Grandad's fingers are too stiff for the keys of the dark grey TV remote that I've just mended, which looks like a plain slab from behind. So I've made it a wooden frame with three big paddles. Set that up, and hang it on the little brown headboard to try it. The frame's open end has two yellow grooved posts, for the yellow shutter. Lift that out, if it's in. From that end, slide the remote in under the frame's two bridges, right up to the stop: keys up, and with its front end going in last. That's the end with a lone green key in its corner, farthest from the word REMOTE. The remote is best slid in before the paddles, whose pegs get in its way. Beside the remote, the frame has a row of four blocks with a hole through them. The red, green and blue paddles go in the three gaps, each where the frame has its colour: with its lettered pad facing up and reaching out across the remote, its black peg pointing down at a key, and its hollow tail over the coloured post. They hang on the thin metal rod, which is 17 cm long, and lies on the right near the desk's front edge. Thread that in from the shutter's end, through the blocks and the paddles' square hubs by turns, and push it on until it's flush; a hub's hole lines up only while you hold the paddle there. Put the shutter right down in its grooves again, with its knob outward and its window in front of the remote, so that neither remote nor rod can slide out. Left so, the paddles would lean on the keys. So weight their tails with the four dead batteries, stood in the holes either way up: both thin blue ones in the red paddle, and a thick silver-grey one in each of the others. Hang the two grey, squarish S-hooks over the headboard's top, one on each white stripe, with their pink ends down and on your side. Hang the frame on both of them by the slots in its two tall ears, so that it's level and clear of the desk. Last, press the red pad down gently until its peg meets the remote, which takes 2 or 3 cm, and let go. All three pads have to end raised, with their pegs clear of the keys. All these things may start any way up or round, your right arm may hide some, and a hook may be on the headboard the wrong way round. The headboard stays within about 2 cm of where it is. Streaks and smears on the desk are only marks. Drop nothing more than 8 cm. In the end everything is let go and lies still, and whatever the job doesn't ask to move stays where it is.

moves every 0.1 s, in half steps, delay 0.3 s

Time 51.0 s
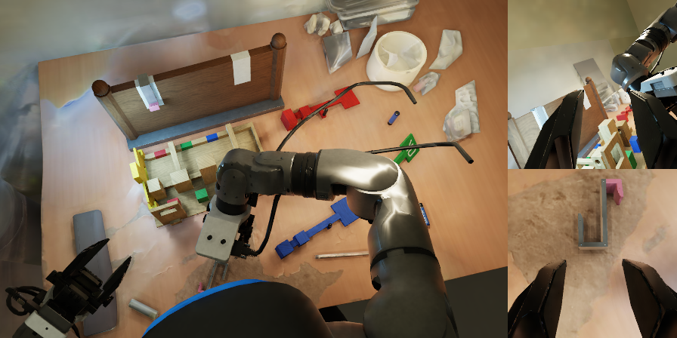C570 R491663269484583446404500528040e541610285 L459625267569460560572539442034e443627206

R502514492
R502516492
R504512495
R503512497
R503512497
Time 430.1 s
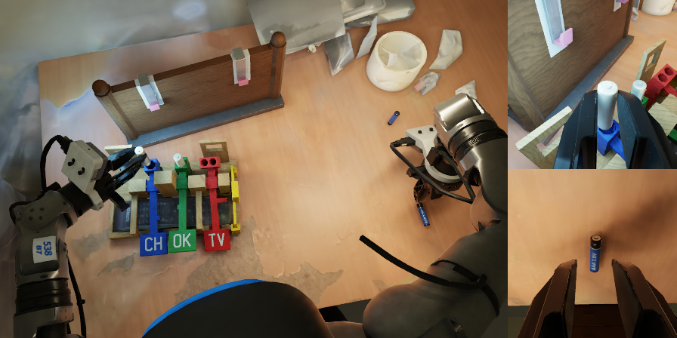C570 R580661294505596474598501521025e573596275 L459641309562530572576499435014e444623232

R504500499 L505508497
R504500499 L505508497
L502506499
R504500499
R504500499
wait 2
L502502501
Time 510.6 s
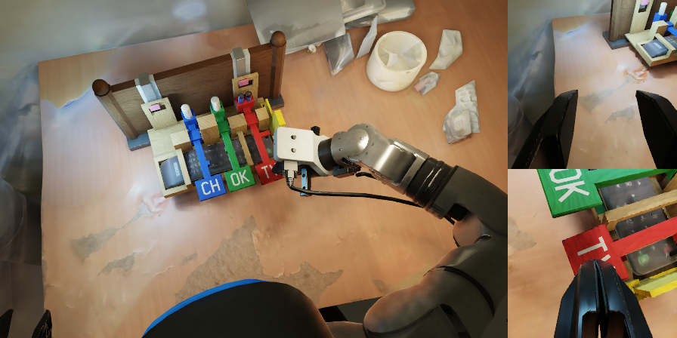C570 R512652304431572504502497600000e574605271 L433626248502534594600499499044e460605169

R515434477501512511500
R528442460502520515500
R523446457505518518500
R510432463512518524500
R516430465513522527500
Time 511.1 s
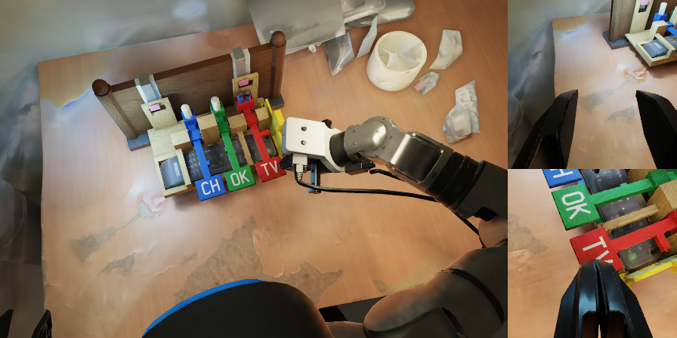C570 R516643302431572507508498600000e578598268 L433626248502534594600499499044e460605169

R512422474517520528500
R524414494528524527500
R551442483518526516500
R544466485512520510500
R549474497509520511500
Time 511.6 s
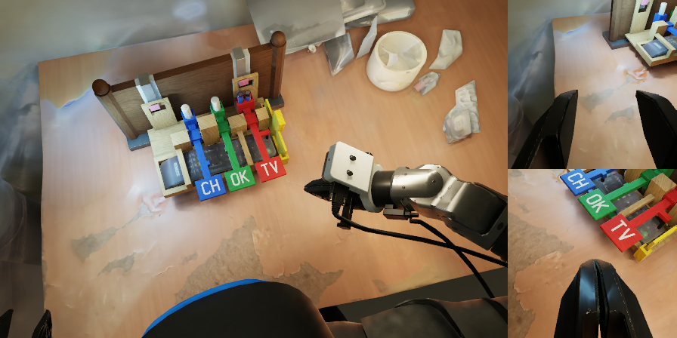C570 R524632291423559525530499596000e587590247 L433626248502534594600499499044e460605169

R563480505508526517500
R554488507505522512500
R551494517504520509500
R554500524503520511500
R563502528502524513500
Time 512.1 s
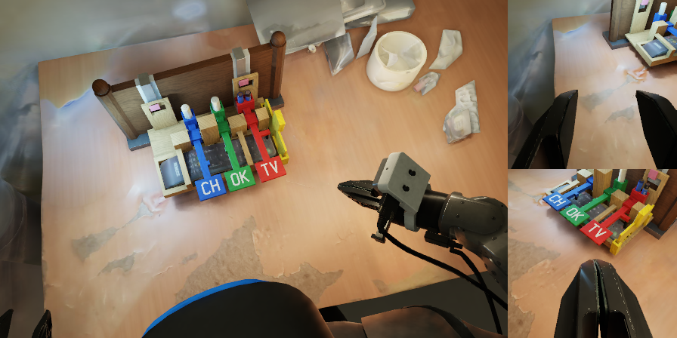C570 R536625290423547543548497588000e588595229 L433626248502534594600499499044e460605169

R541506518500516508500
R534506514498514506500
R532506513498514508500
R535504514500514508500
R532506511498512506500
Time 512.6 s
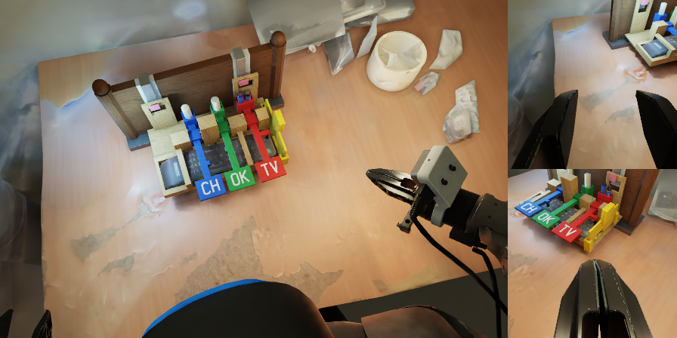C570 R544624294425541553557497582000e587598225 L433626248502534594600499499044e460605169

R527504508498510506500
R521504506498508506500
R517502505498508506500
R515504504497508503500
R516504502497508503500
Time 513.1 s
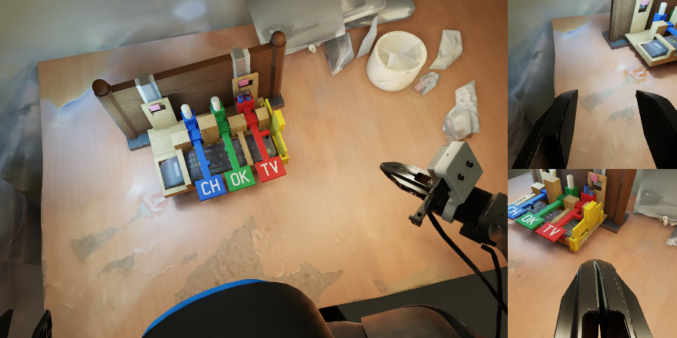C570 R550625297428537558562498578000e586600225 L433626248502534594600499499044e460605169

R515502504499508504500
R515502504498508506500
R512502501497506503500
R509504498
R507504498
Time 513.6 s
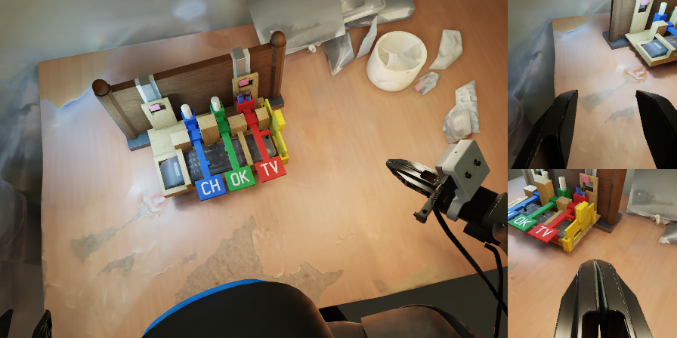C570 R552625298429536561565499576000e586600225 L433626248502534594600499499044e460605169

R507502498
R507502498
R505502497
R505502497
R505504497
R505504497
R505502497
R505502497
R505502497
R505502497
R505504497498502501540
R504502499499502502540
R504502499499502502533
R502502499500502500513
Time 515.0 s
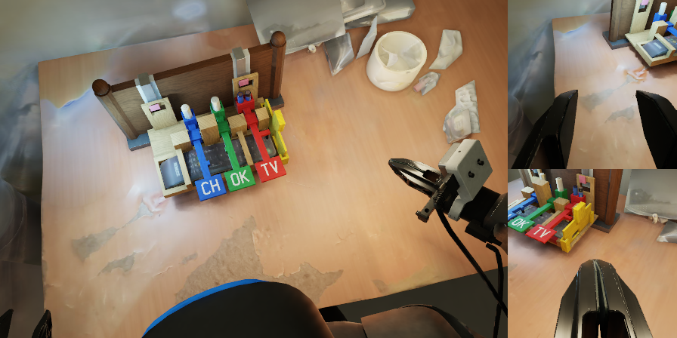C570 R553625299430535562566501575011e586601225 L433626248502534594600499499044e460605169

hold
hold
hold
hold
hold
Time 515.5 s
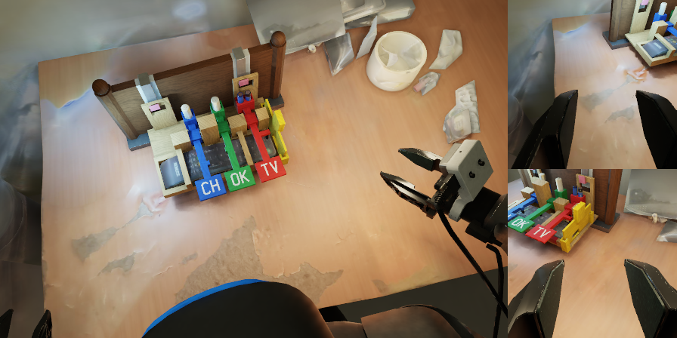C570 R553625299430535562566501575043e586601225 L433626248502534594600499499044e460605169

hold
hold
hold
hold
hold
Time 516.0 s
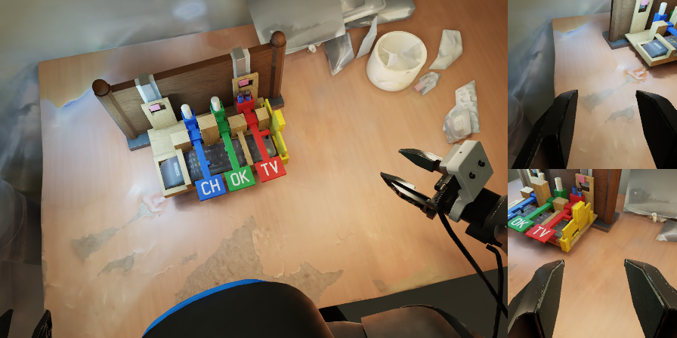C570 R553625298430535562567501575043e586601224 L433626248502534594600499499044e460605169

hold
hold
hold
hold
hold
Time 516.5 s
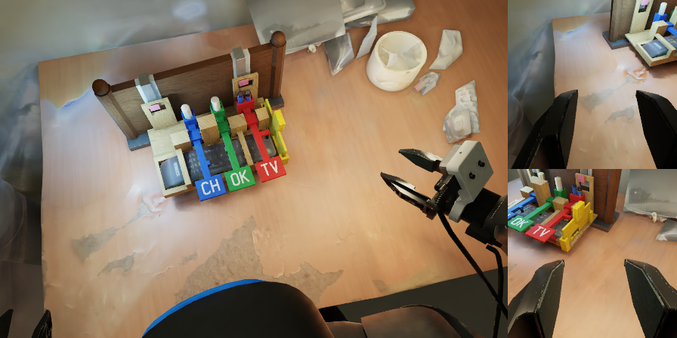C570 R553625298430535562567501575043e586601224 L433626248502534594600499499044e460605169

hold
hold
hold
hold
hold
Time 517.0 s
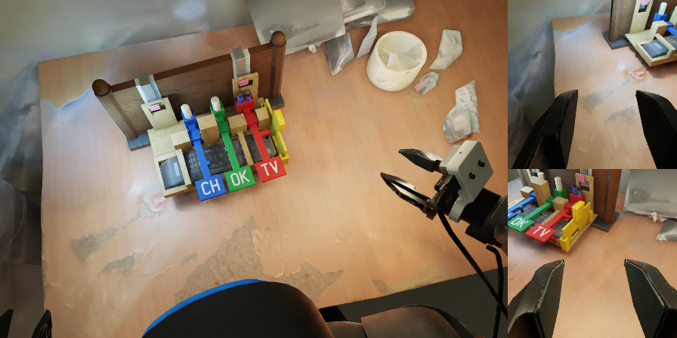C570 R553625298430535562567501575043e586601224 L433626248502534594600499499044e460605169

done
